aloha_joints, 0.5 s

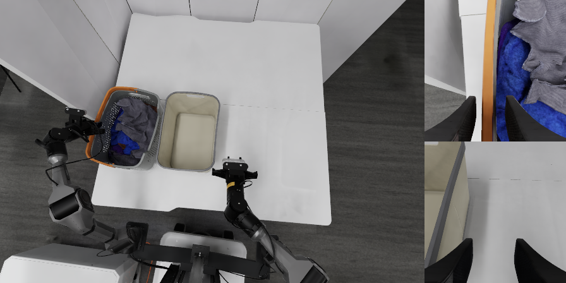R joints 50 85 -65 -55 50 77, 347 -109 271, 78 0 -63, 0 -100 1, 37. L joints 35 118 -100 -28 53 51, 476 518 189, 56 -8 -82, -12 -99 2, 26. Camera 210 -37 1071, 25 2 -97, 8 -100 0
[0.605, 2.056, -1.743, -0.495, 0.927, 0.886, 0.26, 0.867, 1.491, -1.132, -0.960, 0.879, 1.350, 0.37]

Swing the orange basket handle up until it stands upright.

[0.605, 2.055, -1.747, -0.488, 0.932, 0.883, 0.06, 0.867, 1.491, -1.132, -0.960, 0.879, 1.350, 0.38]
